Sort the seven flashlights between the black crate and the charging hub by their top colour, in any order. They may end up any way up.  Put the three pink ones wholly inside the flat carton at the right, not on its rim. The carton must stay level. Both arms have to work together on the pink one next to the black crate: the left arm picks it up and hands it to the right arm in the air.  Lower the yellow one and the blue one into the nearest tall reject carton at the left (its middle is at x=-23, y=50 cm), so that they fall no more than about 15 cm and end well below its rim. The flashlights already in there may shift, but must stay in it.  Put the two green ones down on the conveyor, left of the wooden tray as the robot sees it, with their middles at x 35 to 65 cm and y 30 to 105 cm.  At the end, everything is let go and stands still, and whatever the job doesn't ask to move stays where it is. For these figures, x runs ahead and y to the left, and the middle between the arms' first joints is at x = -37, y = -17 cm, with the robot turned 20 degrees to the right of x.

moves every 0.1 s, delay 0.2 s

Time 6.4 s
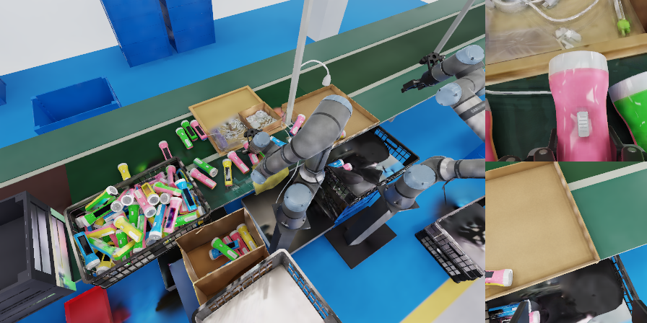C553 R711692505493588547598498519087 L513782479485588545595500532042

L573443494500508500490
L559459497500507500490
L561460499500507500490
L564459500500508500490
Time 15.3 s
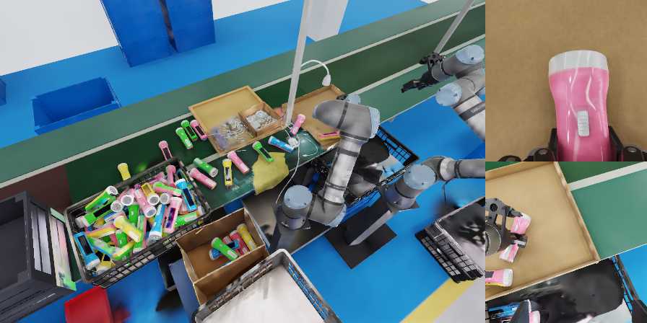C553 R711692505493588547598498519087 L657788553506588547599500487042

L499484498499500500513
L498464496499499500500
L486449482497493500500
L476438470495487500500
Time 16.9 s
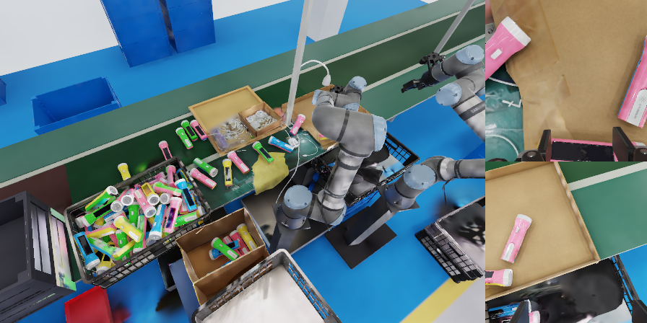C553 R711692505493588547598498519087 L631753521490596526594500535056

L489489485498494499500
L494494492499497500500
L497497496
L499498498
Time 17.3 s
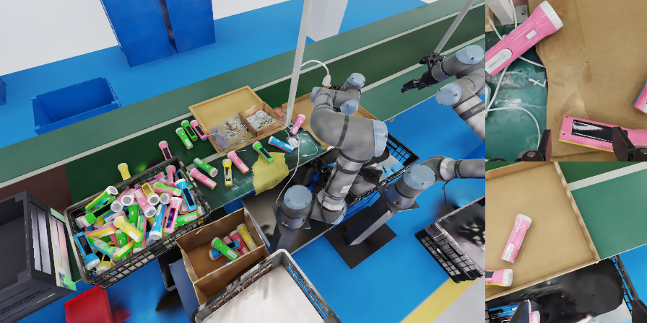C553 R711692505493588547598498519087 L626748515489597522590500543056

hold
hold
hold
hold
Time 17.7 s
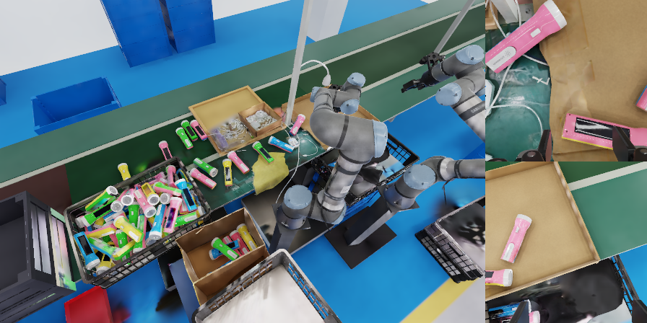C553 R711692505493588547598498519087 L626748515489597522590500544056

hold
L492504502499498499500
L467513504497493498500
L433526505495485497500
L395541501492477495500
L365552492490470493500
L388543491492475493500
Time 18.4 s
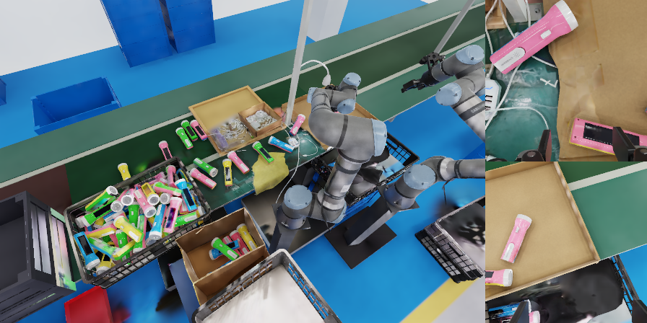C553 R711692505493588547598498519087 L612753516489598517585500553056

L379547480491471492500
L379548469491469491500
L405538472493475492500
L406538466493474492500
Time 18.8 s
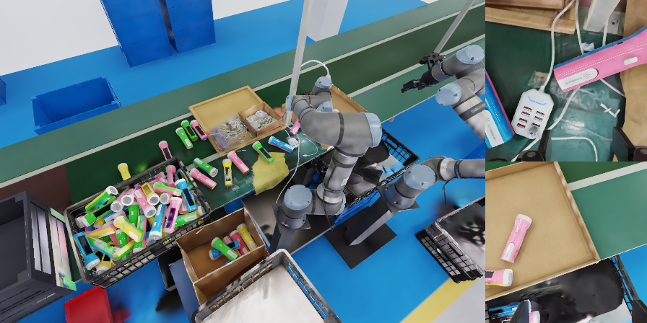C553 R711692505493588547598498519087 L586763513492599508572500569056

L418534464494476492500
L434528468496480493500
L454520476497486495500
L472513484498491497500
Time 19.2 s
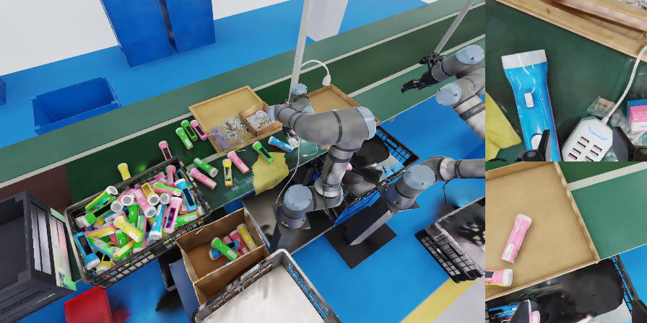C553 R711692505493588547598498519087 L562772504498600501554500584056

L486507491499496498500
L493504495
L497502498
L499501499
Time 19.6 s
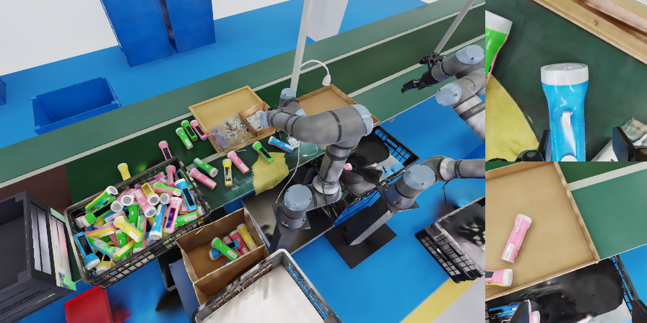C553 R711692505493588547598498519087 L557775502500600500550500587056

hold
hold
hold
hold
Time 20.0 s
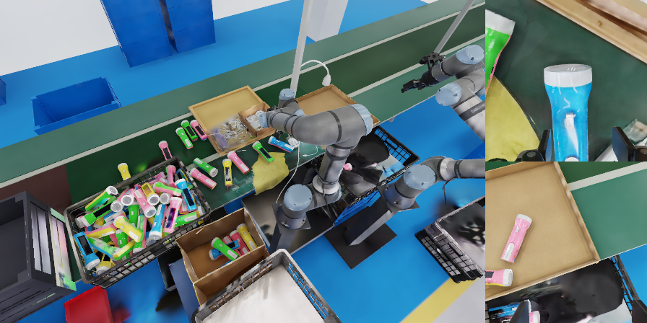C553 R711692505493588547598498519087 L557775501500600500550500587056

L500504497
L499509495
L499513493
L498516492
L498517493
L499518494
L499516496
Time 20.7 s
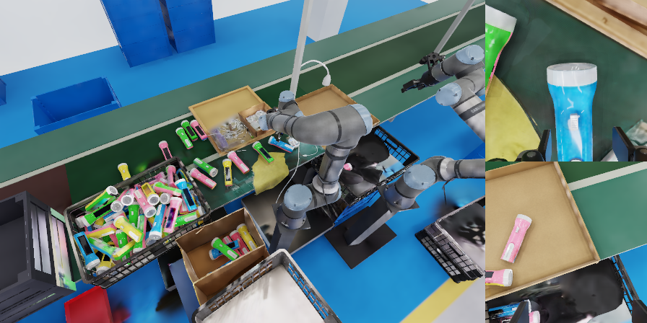C553 R711692505493588547598498519087 L556778500500600500550500587056

L500515498
L500514499
L500513499
L500513499
